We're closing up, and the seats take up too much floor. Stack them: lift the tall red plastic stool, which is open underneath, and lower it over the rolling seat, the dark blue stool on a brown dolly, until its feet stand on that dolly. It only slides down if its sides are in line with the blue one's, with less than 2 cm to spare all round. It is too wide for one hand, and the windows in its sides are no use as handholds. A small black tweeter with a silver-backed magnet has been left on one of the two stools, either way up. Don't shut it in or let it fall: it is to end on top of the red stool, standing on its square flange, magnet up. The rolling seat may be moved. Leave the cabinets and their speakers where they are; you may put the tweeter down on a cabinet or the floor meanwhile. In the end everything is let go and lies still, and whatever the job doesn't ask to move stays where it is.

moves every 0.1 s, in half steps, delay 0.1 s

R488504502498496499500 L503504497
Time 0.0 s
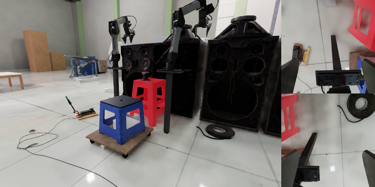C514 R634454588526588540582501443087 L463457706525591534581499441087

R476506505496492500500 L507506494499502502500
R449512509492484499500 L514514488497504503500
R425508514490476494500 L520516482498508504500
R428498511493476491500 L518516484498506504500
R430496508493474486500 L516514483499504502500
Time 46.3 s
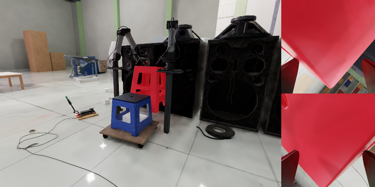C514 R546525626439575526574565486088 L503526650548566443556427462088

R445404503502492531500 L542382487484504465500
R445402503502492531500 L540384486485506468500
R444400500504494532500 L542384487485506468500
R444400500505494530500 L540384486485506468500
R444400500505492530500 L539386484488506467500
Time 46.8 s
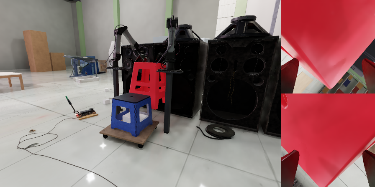C514 R545514625439575526574565486088 L502515649549566443556426462088

R444398505505492530500 L537386485487506469500
R446400506504492532500 L537386485487508469500
R446398506505492530500 L538388488489508469500
R446398506505492530500 L536390487490508468500
R444396505507492531500 L536390487492508468500
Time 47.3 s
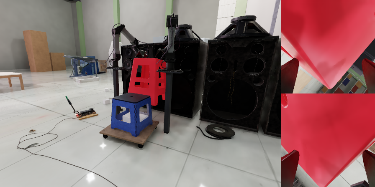C514 R544504623439575526574565485088 L501505649549566443556426462088

R444396505507492531500 L535392489493508469500
R446396506506492533500 L535392489493508469500
R446396506506492533500 L534394490493508469500
R448396506506492533500 L533392488492508468500
R446394504507490531500 L533392488492508468500
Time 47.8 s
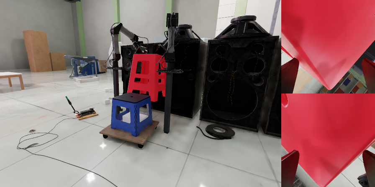C514 R544493623439575526574565485088 L501494649548567444556427461088

R446394504506490533500 L532390485492508468500
R446396504506490533500 L532390485492508468500
R448400504504492532500 L533392483489510469500
R448404504504492532500 L533394483488510471500
R448406506501492533500 L533398483487510473500
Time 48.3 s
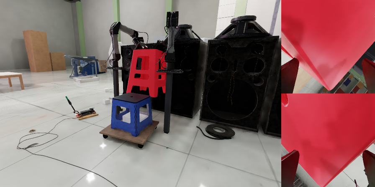C514 R543482623439575526574565485088 L501484649548568445556428460088

R449410509500492532500 L535404484485510474500
R448410511500492532500 L537408485484508476500
R450414512498490532500 L537412485483508478500
R451416514500490532500 L540414486483508478500
R450418516500490532500 L542416487482510480500
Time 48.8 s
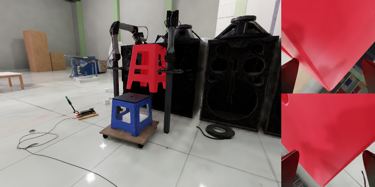C514 R543471622439575526574565486088 L501472649549568446555428458088

R451426519501490533500 L542422487483510478500
R452432521502490531500 L543426485482510475500
R451444525504490532500 L543438485483510473500
R452454528504490532500 L545446486484510472500
R452464528504490532500 L545456486484510472500
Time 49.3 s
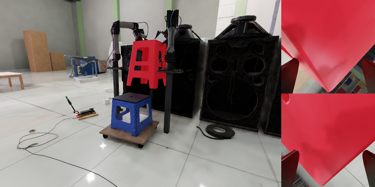C514 R543462622440575527575565486088 L502464650548569446555428457088

R452468528504490532500 L545460486483508473500
R452470528504490532500 L547462487483508473500
R454470528504490532500 L547462487483508473500
R454470528506490533500 L547462487484508472500
R454470528506490533500 L547462487484508472500
R453470530506490533500 L547462487483508473500
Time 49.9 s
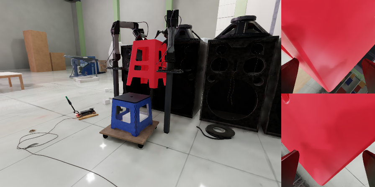C514 R543461622440575526575565486088 L502463650548569446555428457088

R453470530506490533500 L547462487483508473500
R447462528507490535500 L546454484481508473500
R444454526505488539500 L546448482479510472500
R441444523506488542500 L543442479477510471500
R439434522508488544500 L542438476477510471500
R435426516509488545500 L538432472477510471500
R433418511510488548500 L535426469479508472500
R429416503511488546500 L528422464479508472500
